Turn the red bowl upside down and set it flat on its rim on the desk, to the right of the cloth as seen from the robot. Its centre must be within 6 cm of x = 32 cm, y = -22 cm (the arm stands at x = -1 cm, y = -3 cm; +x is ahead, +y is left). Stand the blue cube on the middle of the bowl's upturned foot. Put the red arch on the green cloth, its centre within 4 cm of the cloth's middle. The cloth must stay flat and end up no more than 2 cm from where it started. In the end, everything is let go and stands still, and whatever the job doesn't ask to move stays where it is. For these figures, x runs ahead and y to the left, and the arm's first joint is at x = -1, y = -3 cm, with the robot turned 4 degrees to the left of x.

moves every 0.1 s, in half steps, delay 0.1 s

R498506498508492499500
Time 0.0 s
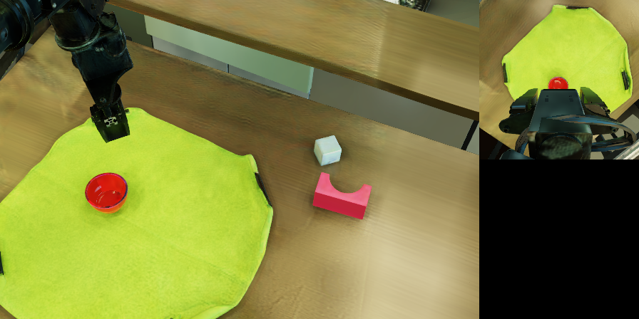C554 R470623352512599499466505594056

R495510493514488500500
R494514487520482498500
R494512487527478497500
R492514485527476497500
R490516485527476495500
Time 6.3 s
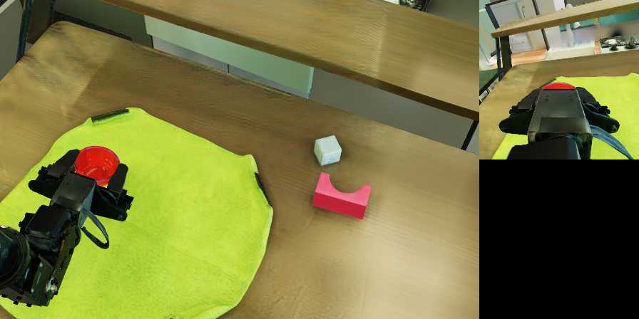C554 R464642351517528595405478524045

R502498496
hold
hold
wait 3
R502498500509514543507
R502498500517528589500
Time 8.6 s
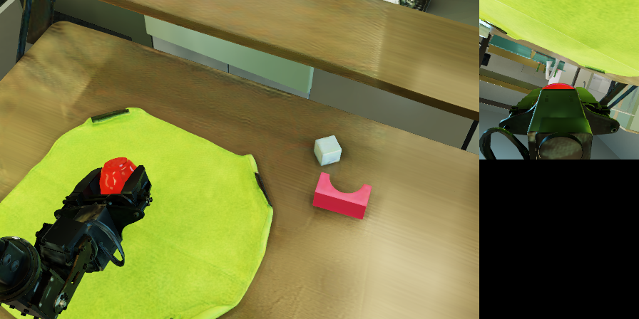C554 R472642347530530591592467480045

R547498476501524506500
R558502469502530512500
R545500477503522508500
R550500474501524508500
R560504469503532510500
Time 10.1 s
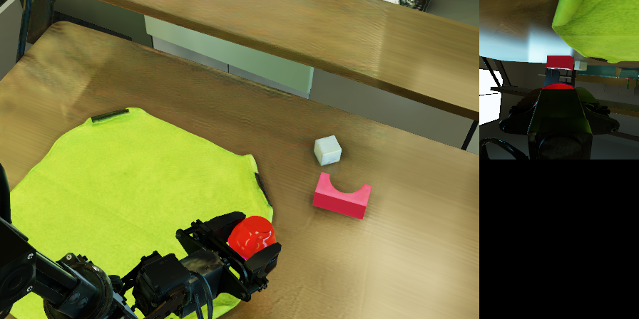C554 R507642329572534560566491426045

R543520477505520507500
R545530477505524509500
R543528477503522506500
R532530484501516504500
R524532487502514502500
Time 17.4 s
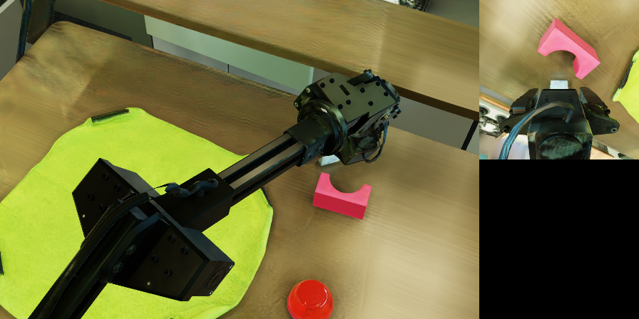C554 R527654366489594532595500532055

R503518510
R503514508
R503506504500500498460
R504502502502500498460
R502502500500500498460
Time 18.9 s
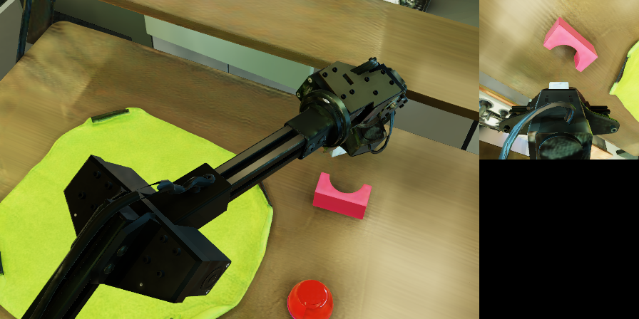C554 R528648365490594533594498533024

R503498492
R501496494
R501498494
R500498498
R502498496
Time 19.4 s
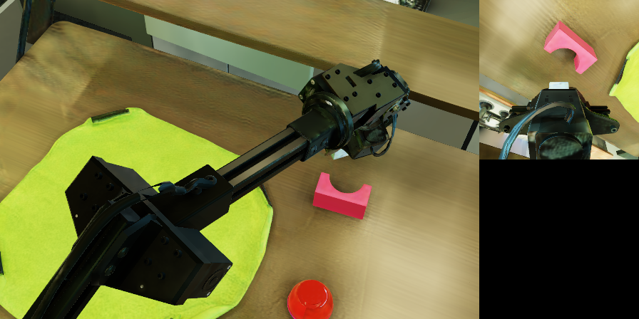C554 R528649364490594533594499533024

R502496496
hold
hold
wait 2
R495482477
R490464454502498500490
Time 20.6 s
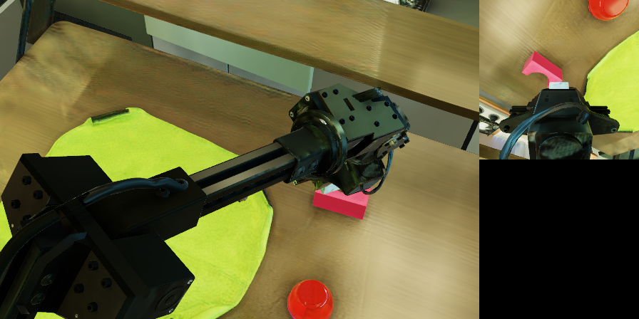C554 R523642347486594530592501538024

R480492431
R480494431
R484496434504504500490
R487496442506504501490
R494498465
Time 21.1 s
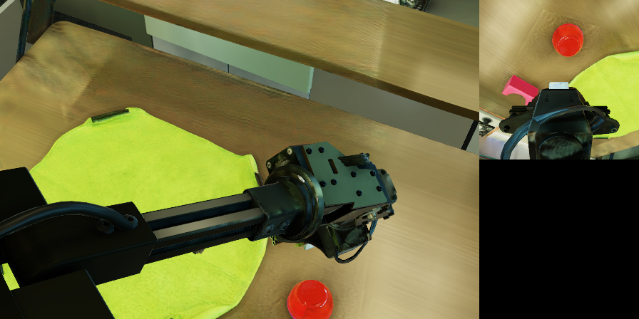C554 R517641330486594532592501539024

R499508476500506498490
R500516480500506498490
R501518478500506500490
R504512484
R505510493
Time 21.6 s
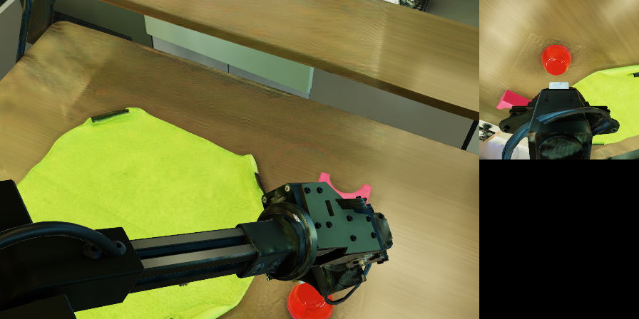C554 R517644323486594532593501537024

R506512499502506498490
R506514499500506498490
R504516497
R506518497
R504520497500506500490
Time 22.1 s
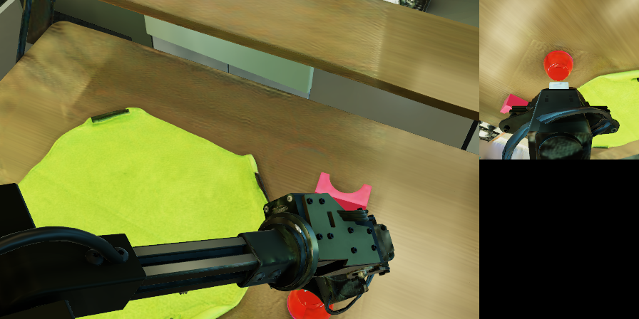C554 R518645322489594533594499535024

R504516499
R502510500
R500508500
R502506502
R502506502
R502506502
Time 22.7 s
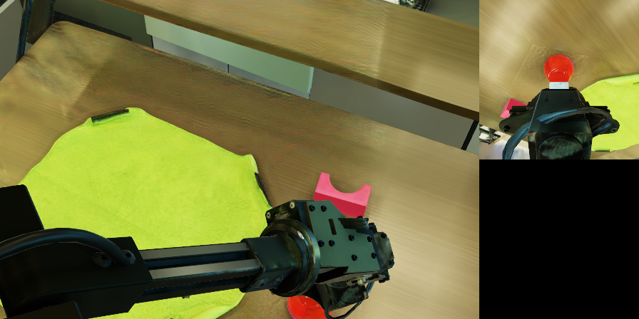C554 R518647321490594532594499534024

R502506500
R500504500
R500502500
hold
hold
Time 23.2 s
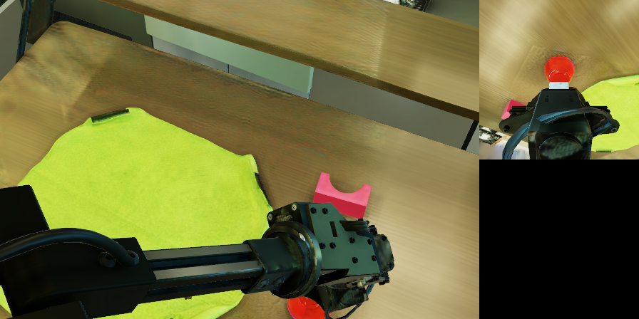C554 R518647321490594533594499533024

R500506498
R500512498
R500514498
R500514496
R500510496
R500508498498500500533
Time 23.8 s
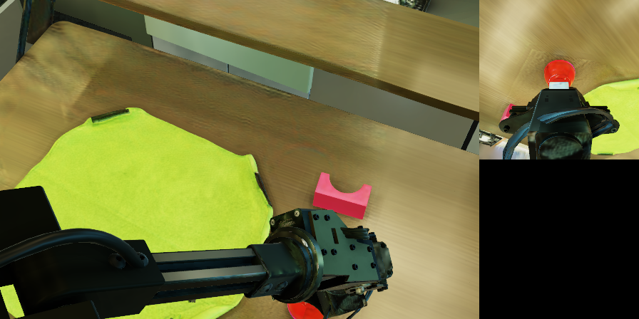C554 R518650321490594533594499533024

R500504500500500500533
R502500500500498500527
R500500500500498500508
hold
hold
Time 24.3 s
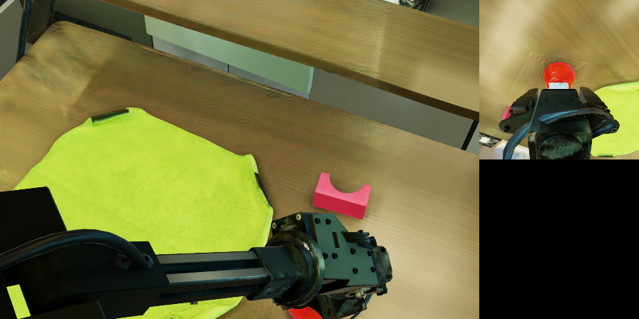C554 R518651321490594533594499533055

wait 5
R502476496500496498500
R503452492500492498500
R503430492500484496500
R510412497503478490500
R512440520499472488500
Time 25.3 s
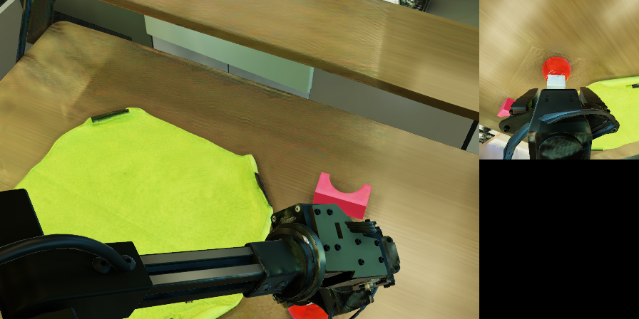C554 R518643319487594531591499540055

R511472540496468487500
R508490551493464489500
R499498558491460493500
R501504559489462491500
R503508559489464489500
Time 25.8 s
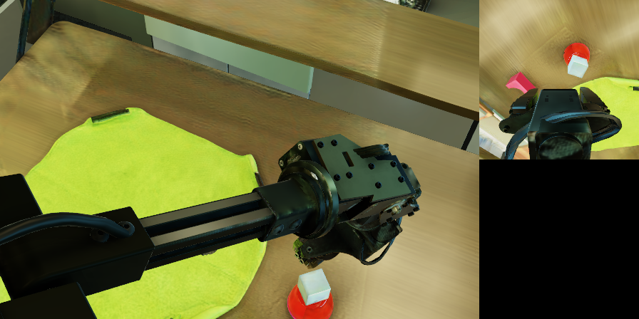C554 R522637328489596524577493563055

R503512559489462491500
R503514559489462491500
R505518557489464489500
R505520559487464488500
R503522559487468488500
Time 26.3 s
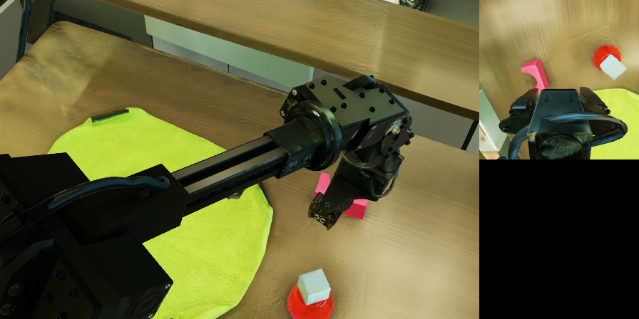C554 R525639340494599512554493584055

R502524553489472491500
R499524542491476493500
R500522530495484493500
R498522520497490496500
R498518514496492498500
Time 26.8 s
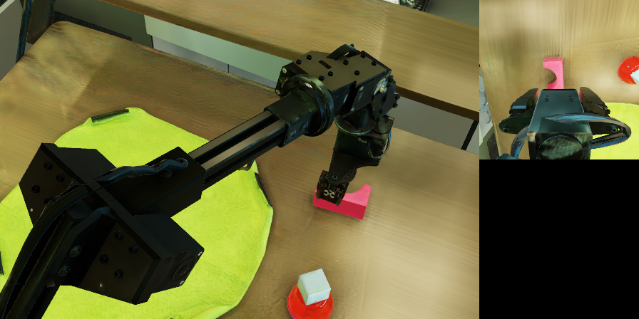C554 R527645349499600504537496593055

R498516514496494498500
R498514514499494496500
R497514512498494498500
R497512512498494498500
R499510510498494498500
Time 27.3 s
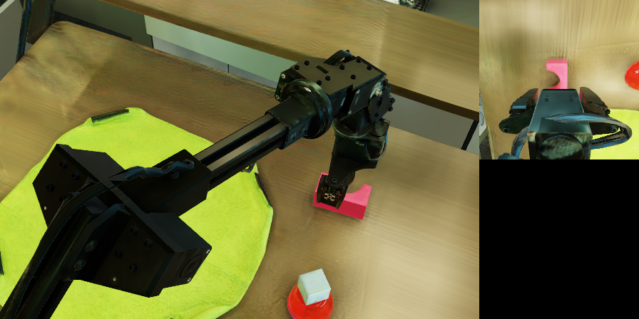C554 R527649351499600502534498594055

R495506509
R495502507
R497498506
R497498506
R495500505
R497500506
R495500505
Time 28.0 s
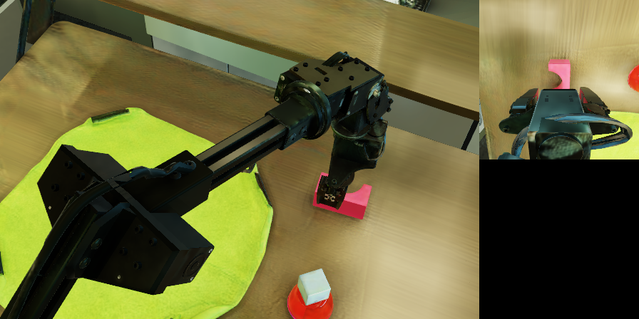C554 R527650351500600502532499595055

hold
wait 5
R498510498
R496518500498502500500
R496526500
R494532499
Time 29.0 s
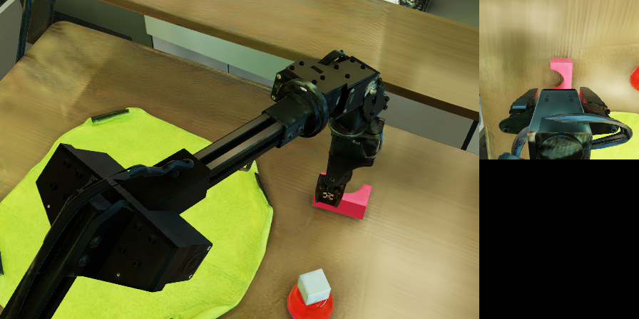C554 R527651352501600501531498595055

R494534499498504502500
R494532497
R496524500
R498518498
R498512498500500502460
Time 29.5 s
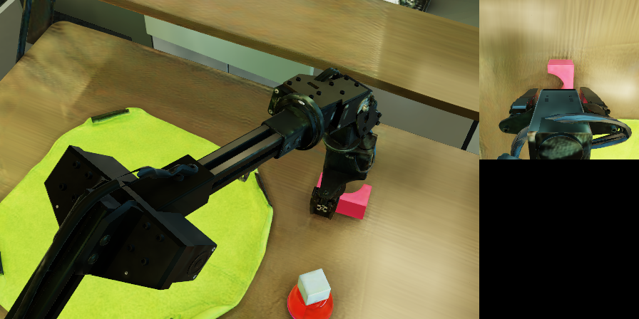C554 R526657352500600501532499595055

R498506500500500502460
R498504500500502500460
R496504500500502500472
R496504500500500502472
R498502500500500500472
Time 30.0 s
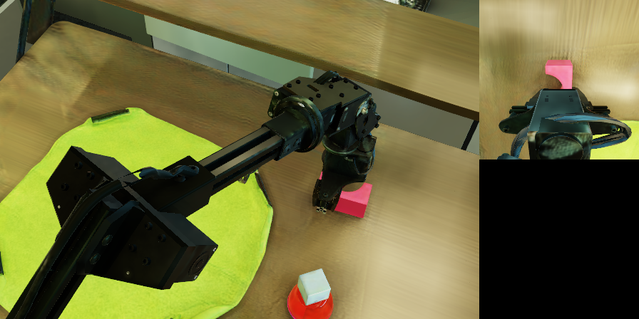C554 R526658352500600500532500595029

R498488500
R498472500
R498452498
R500436500500498498490
R502450502
R502476502
R502486502
R502490502
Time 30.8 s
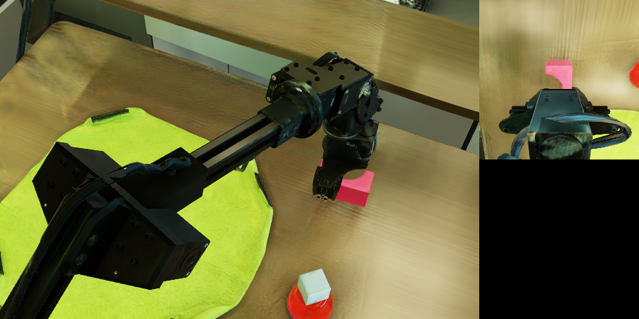C554 R525651352500600500532500595029

R502492502
R502492500
R502496500
hold
hold
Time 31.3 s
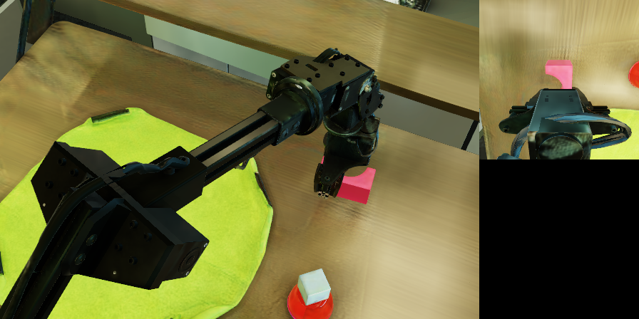C554 R526650352501600500532500595029

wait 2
R470494494500502500490
R440488493502504500490
R454490496
R450490498502502500490
R438494492
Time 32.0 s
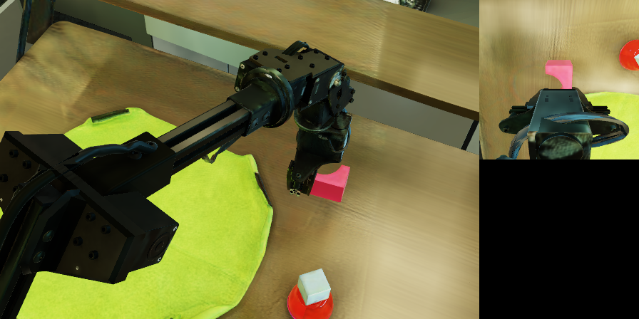C554 R517648351500600499533500594029

R427494487500504502490
R448492496
R448498496
R436504492502504502490
R425504489
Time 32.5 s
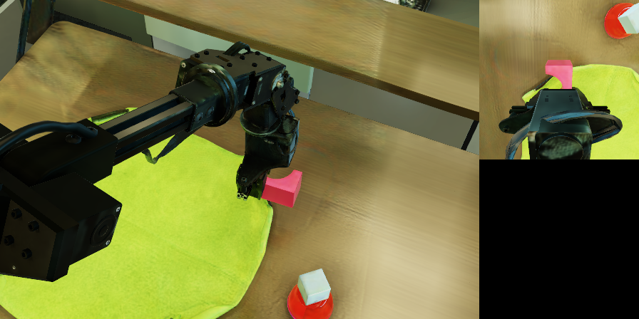C554 R504647348500600499536501593029

R446502497
R446502495
R437506490
R423508488
R446504497
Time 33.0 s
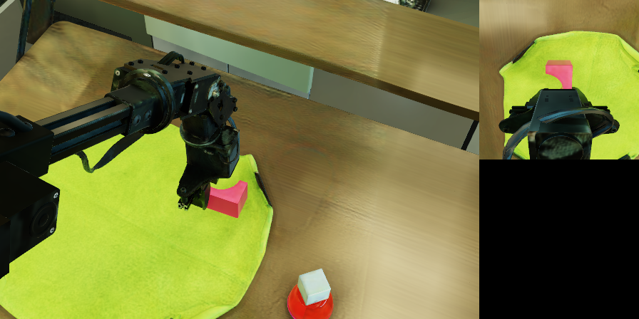C554 R489647346500600499536501593029

R446508495
R437512490
R439512488
R442516495502496502490
R452522494
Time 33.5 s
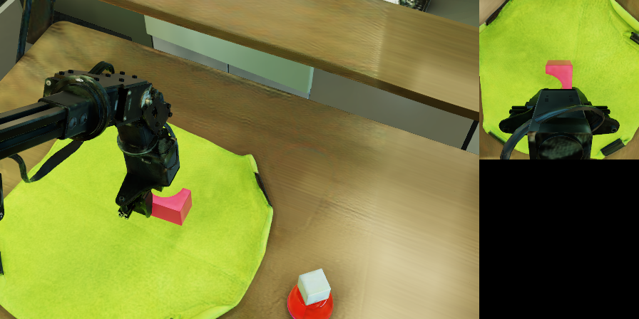C554 R475649344500600499535501594029

R459524491500498502490
R470524494
R482526498
R488526497
R491524495498500502490
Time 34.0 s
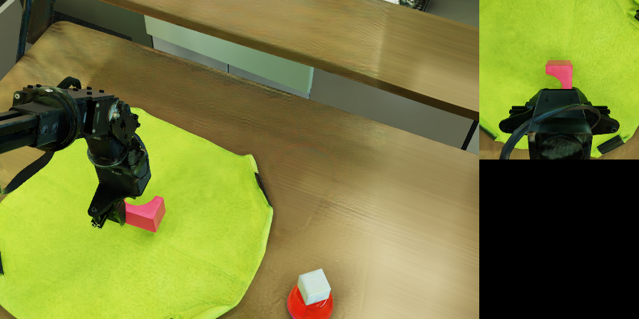C554 R469653344500600501533499594029

R491524493
R493524495
R493524495
R493524495
R493520493
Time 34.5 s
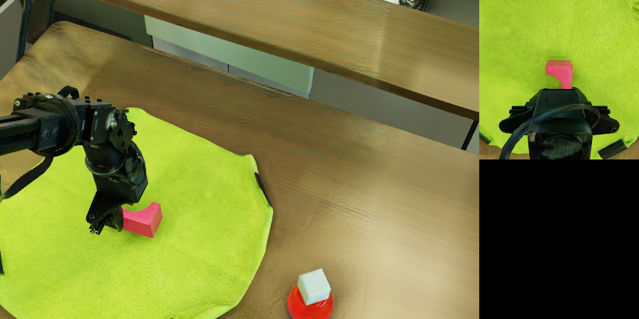C554 R468656344500600501532499595029

R495514493498500502528
R497510496500500502528
R497510496500502502524
R497510496498502502506
R499510496
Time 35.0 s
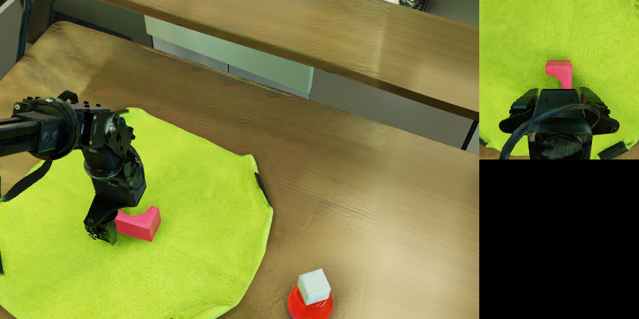C554 R467657344500600501532499595055

R499508494
R498504498
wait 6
R500480500
R500458500
R502430502
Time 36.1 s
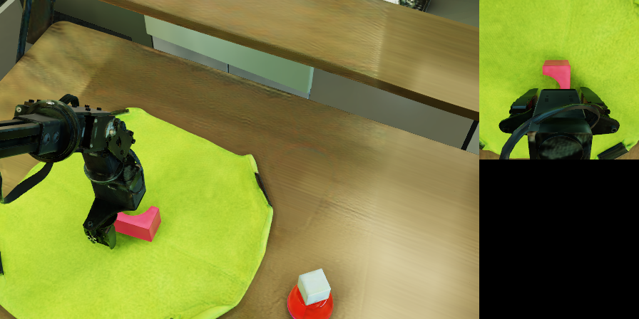C554 R467658343499600500533501595055

R501402506504502500500
R503404508506502501500
R505414509506502499500
R505450505
R505476505
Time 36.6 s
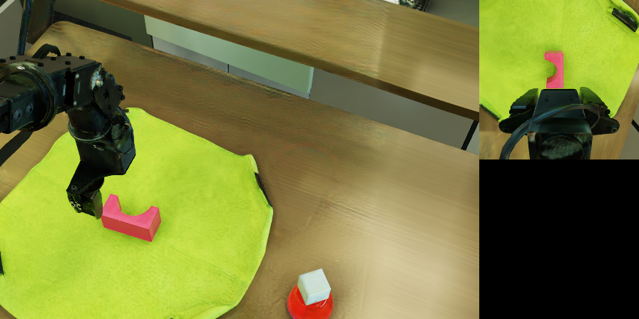C554 R466640343498600499533502594055

R504490502
R504490500
R502492500
R502494502
hold
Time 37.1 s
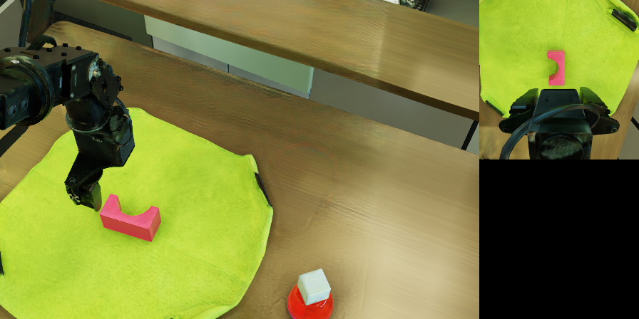C554 R466639343498600500533500594055

hold
hold
hold
hold
hold
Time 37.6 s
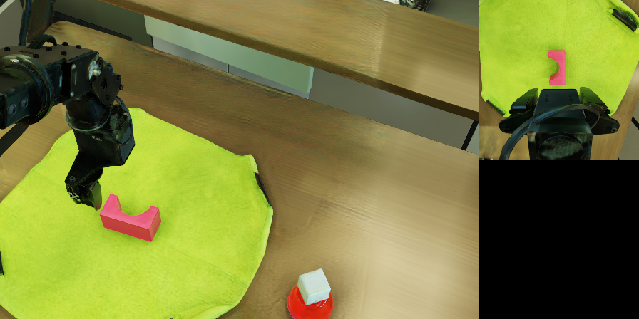C554 R466638343498600500533500594055

hold
hold
hold
hold
hold
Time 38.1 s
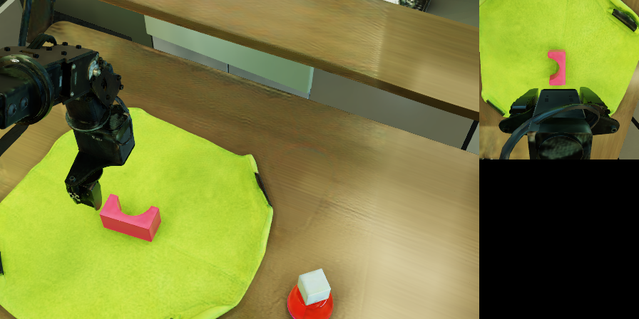C554 R466638343498600500533500594055

hold
hold
hold
hold
hold
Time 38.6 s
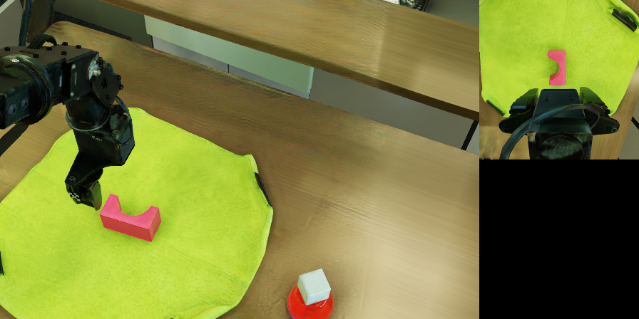C554 R466638343498600500533500594055

done
